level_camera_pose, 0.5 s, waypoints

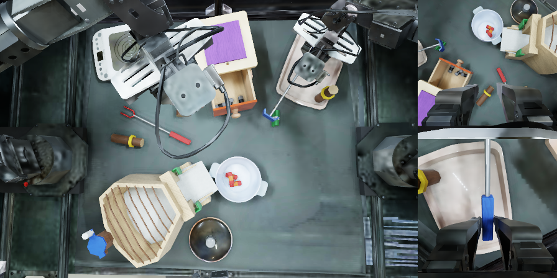R 245 622 275, -3 100 1, -83 -3 56, 14. L -61 420 119, 19 94 -30, -79 -3 -61, 26. Camera 702, -3 100 9, 100 3 0
R561656319497600501417497556014 L485605280519594470421497439026

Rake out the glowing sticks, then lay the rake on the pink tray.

R569662335500600499411500545000 L485605280518594470421497439026
